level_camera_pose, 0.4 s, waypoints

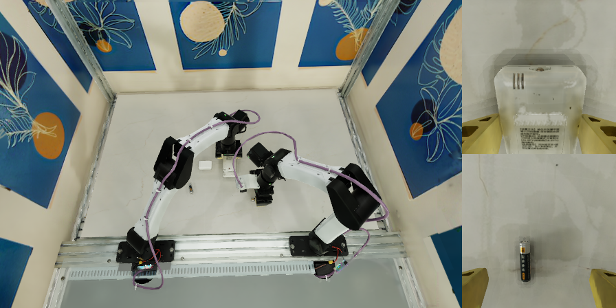R 90 910 376, -25 97 -4, -16 0 99, 76. L -14 931 546, 3 100 5, 100 -3 -1, 53. Camera 956, -1 86 51, 100 1 0
R522727344475597496484500599076 L497733386503600505600497499053

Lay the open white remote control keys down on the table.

R523727343476597494484502599077 L494734385500600503600500501012
